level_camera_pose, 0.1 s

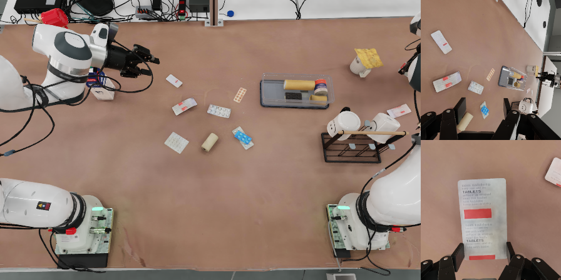R 880 976 723, -1 100 1, -70 0 -71, 67. L -220 749 569, 74 64 21, 61 -77 18, 62. Camera 1038, -2 93 36, 100 2 0
R720744431499600501430500429067 L445687392574564521561423518062

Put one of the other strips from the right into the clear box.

R705729426493600502436498423026 L445687392574564520561423518062
